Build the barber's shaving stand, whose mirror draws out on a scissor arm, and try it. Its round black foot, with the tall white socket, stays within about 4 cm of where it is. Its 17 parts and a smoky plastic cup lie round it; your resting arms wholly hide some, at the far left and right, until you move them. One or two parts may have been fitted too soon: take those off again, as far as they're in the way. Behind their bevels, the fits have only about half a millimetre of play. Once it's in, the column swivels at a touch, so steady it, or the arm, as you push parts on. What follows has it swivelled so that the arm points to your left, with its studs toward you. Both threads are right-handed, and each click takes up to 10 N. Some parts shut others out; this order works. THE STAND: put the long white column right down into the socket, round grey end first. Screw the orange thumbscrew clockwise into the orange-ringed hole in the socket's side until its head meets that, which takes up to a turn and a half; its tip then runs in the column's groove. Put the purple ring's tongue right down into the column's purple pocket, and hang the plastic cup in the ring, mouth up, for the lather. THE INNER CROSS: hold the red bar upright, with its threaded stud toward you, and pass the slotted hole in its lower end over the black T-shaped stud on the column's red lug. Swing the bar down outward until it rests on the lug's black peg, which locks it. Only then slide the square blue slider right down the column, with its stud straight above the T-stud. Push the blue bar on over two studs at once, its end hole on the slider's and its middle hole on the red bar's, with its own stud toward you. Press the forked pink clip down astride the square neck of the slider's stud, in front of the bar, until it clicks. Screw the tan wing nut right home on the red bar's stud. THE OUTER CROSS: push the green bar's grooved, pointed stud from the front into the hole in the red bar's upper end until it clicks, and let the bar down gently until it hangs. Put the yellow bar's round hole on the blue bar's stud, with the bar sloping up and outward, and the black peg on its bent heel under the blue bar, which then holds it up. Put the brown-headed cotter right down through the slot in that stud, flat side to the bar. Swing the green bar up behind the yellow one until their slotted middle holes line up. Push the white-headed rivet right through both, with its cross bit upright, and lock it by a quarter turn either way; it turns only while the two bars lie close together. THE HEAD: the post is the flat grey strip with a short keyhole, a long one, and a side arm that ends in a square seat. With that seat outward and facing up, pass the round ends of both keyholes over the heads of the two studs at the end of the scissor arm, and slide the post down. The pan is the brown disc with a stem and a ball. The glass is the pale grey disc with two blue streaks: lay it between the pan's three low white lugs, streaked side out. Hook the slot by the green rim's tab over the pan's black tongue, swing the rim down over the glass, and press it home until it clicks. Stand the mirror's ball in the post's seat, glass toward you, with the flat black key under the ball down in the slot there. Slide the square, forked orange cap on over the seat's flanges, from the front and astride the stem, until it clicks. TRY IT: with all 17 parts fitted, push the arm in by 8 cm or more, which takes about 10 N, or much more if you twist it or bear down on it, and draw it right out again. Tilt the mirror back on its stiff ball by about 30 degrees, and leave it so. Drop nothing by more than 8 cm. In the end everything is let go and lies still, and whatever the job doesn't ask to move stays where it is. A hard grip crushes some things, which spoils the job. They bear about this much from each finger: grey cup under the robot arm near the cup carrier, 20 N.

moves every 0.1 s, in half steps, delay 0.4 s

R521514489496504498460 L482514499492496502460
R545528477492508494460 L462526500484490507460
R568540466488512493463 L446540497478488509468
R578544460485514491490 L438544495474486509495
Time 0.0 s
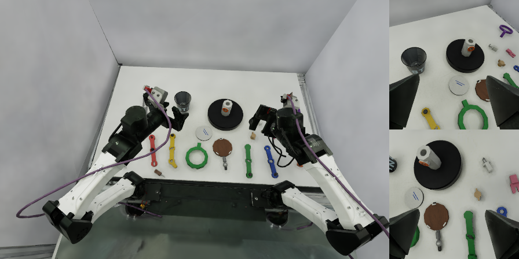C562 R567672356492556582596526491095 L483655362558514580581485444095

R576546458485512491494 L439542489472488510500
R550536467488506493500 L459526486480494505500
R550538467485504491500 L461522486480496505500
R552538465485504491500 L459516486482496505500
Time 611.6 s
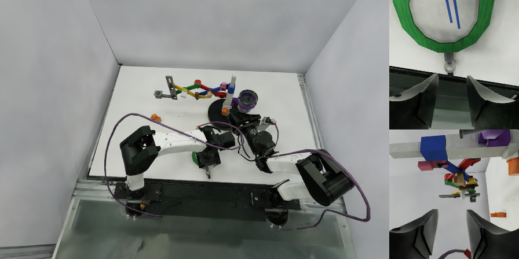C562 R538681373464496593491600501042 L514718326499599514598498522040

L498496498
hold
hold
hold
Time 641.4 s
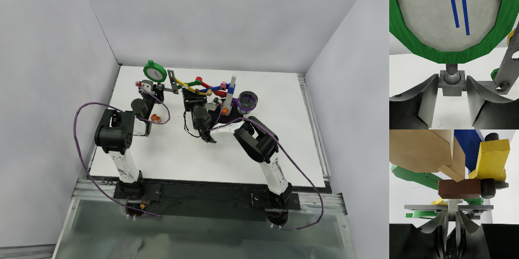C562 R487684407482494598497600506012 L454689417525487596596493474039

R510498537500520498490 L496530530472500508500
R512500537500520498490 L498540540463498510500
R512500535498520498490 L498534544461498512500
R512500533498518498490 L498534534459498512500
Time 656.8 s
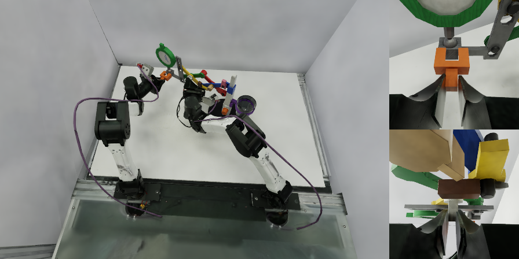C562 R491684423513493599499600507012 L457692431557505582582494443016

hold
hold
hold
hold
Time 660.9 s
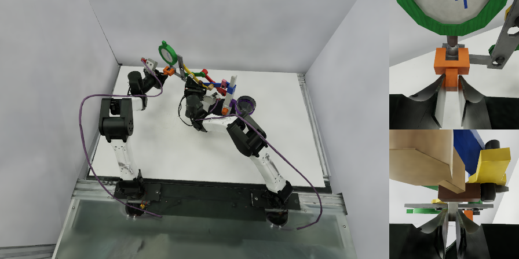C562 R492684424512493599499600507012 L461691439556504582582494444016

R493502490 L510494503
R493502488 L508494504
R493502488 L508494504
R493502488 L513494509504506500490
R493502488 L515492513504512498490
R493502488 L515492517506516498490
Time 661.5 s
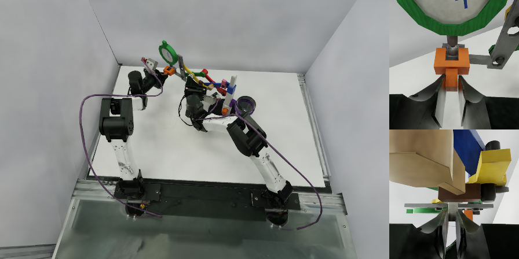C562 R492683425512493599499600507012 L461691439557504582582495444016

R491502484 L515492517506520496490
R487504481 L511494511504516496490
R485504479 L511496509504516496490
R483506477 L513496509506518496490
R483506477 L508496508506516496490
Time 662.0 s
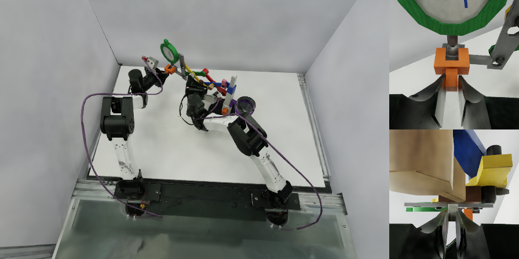C562 R493683426512493599499600508012 L462690442560502580580496440016

R483506477 L506496504504512496490
R483506477 L504494496502508496490
R483506477 L504494496
R483506477 L504494496
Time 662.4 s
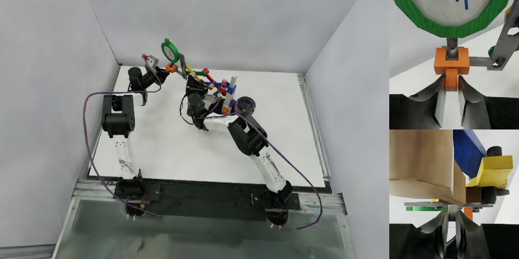C562 R494683426512493599499600508012 L463690444565500576576496435016

R483506477 L504494496
R483506477 L504494496
R483506477 L504494496
R483506477 L504496496
R483506477 L508488500498502502490
R483506477 L514484501496502504490
R483506477 L518478505496500508490
R483506477 L524472505495498512490
R483506477 L526468505495496514490
R487504481 L522462503497496516490
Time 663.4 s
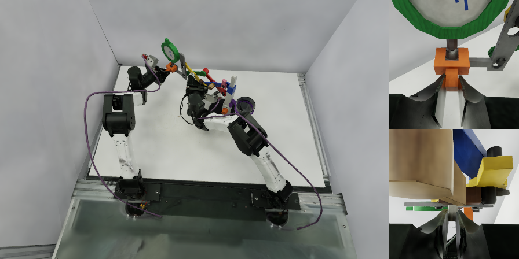C562 R494683426512493599499600508012 L463690445567500574574497433016

R487504481 L520462499499498512490
R487504479 L518464497503498510490
R483506479 L516466495504498508490
R483506479 L516466495506498506490
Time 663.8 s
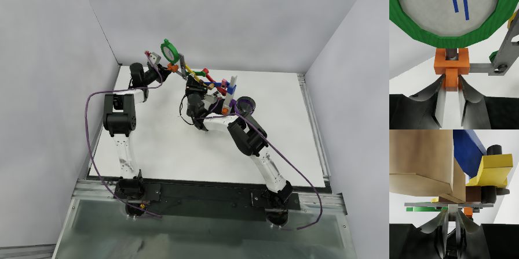C562 R493683426512493599499600507012 L465690446566506575575496434016

R483506479 L516466495506498506490
R483506479 L516466495508498506490
R483506479 L516466495508498506490
R483506479 L516466495508498506490
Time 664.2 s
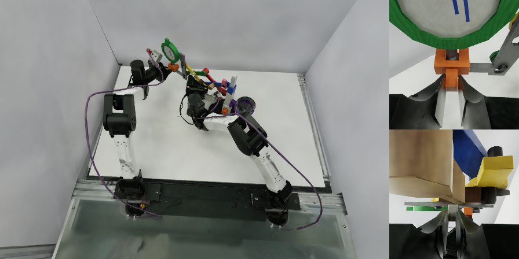C562 R494683426513493599499600508012 L466690447566509575575497434016

R483506479 L512470491508498504490
R483506479 L509472487508496502490
R483506479 L503478482506492502490
R483506479 L499482476506490500490
R483506479 L494488472506488498490
R485504479 L490492470506488496490
R487504481 L488494471506488494490
R489502485 L486496469506488494490
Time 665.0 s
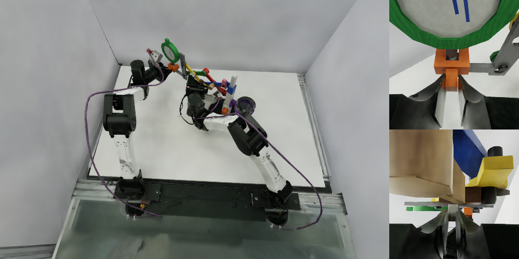C562 R494683426513493599499600508012 L466690446565510576576497435016

R491502486 L484498469504488494490
R491502488 L482500469502486494490
R493502490 L484500473500490496490
R496502492 L482500473500492496490
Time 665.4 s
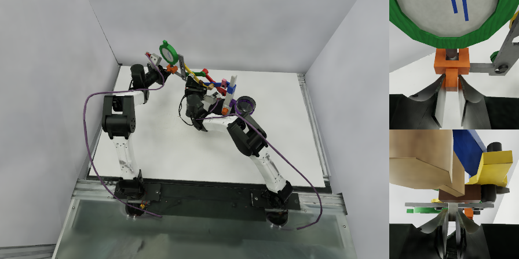C562 R493683425513493599499600507012 L464691444561508579579496439016

R498500494 L482500473500494498490
R498500496 L483498475
L482498473
L480498471
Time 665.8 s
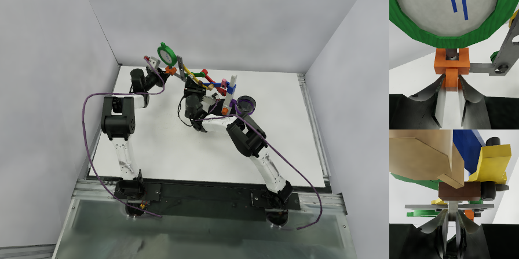C562 R492684424513493599499600507012 L463692442558505582582495443016

L478498467
L474498465
L478498469
L482498473
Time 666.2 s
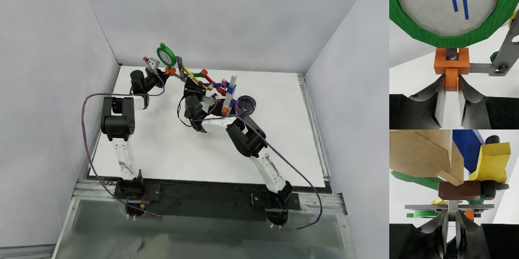C562 R492684423513493599499600507012 L463692441556504583583494444016

R502500504 L487498475
R502500504 L487498475
R502500504 L487498475
R504500506 L489498479
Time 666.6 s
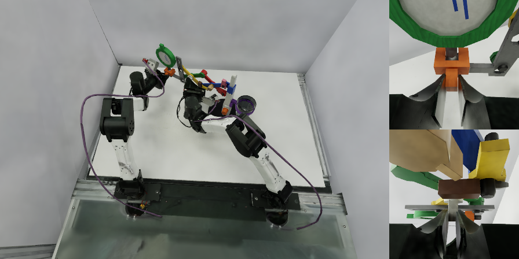C562 R491684423514493599499600507012 L462692439555504583583494445016

R507500510 L491498486
R505500510 L496498492
R502500508 L498498494
R502500508 L498498494
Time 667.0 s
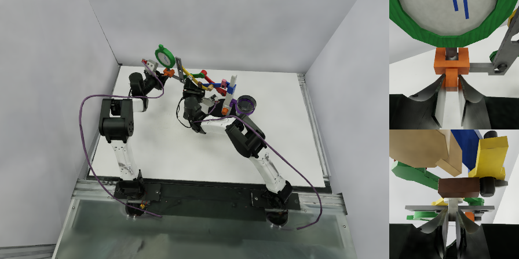C562 R491684422514493599499600507012 L461692437554504584584494446016

R503500510 L498498496
R503500510
R503500512
R503500512
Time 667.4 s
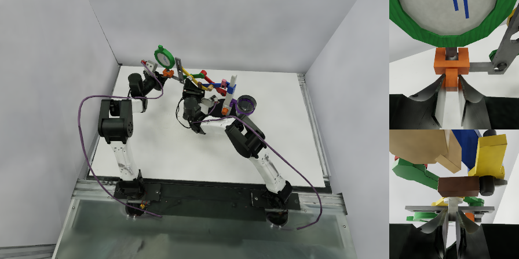C562 R491684421515493599498600507012 L460692437554505584584494446016

R502500508500498500490 L500500500500500500490
R502500502 L502502504
R502500504500500500527 L502502504
R504500504500500500527 L502502504
R506500508500500500524 L502502504
R506500508 L502502506
R506500508 L504502506
R506500508 L502502506
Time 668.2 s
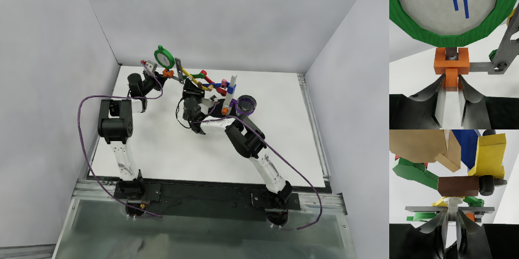C562 R491684421515493599498600507013 L460692436555505583584494445016

R504498506 L502500506
R502500500 L498502506
R500500494 L498502506
R499500486 L496500506
R497496478 L496500506
R496490462 L498500506
R493482444504500506500 L498500504
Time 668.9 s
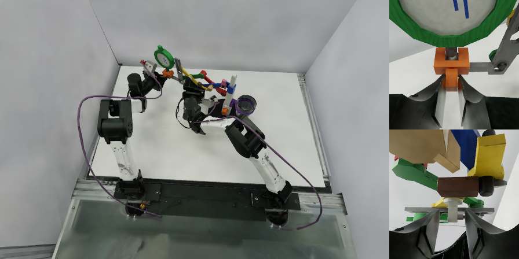C562 R491684421515493599499600507037 L460692436556505583583494445016

R500478432504502506500 L498500504
R508474433504502506500 L498500504
R521468447506504508500 L498500504
R532458464507506510500 L498500504
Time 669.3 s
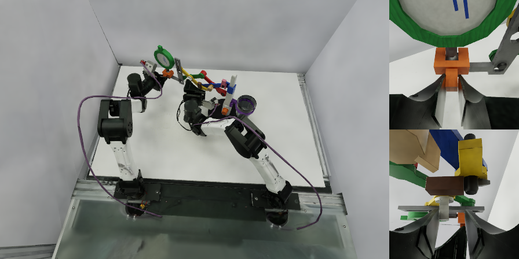C562 R491687419514495599501600505037 L460692436555505583583494445016

R535456476509506512500 L498500504
R533462484507506510500 L498502504
R529466488507506510500 L498502504
R525472489506506508500
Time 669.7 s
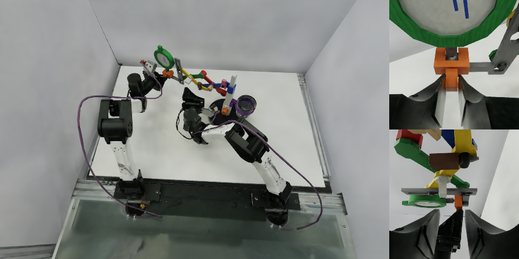C562 R490689409511496599503600504037 L460692436555505583583494445016

R525472489506504508500
R525472489504504508500
R524470491504504508500
R518468495506504508500
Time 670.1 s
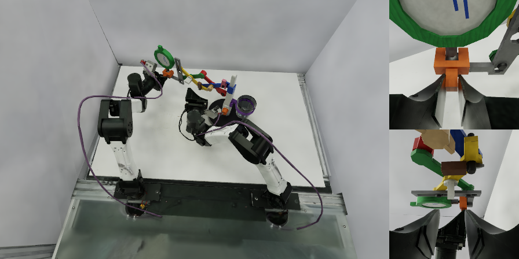C562 R494686406512495599501600505037 L460692436555505583583494445016

R512474499506504508500
R510482501504504506500
R510486501504504506500
R510486501502504504500
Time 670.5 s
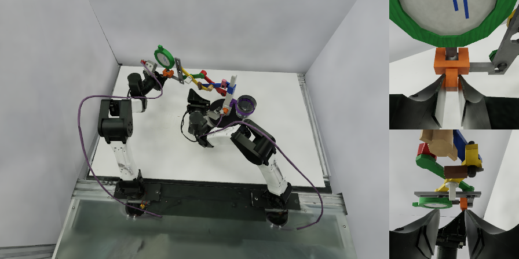C562 R496685404512495599501600505037 L460692437555505583583494445016

R510486501502504504500
R508490502
R506490502
R506494502
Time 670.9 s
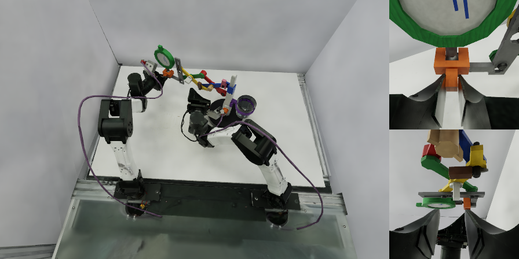C562 R496684404512494599500600506037 L460692437555505583583494445016

R504496502
hold
hold
hold
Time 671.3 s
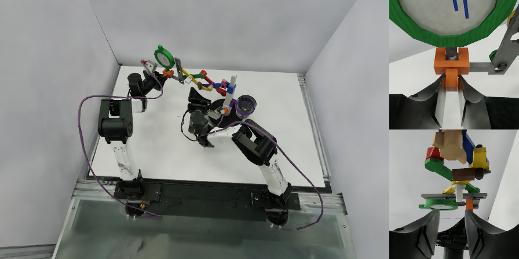C562 R497682404514493599499600507037 L460692437555504583583494445016

hold
hold
hold
hold
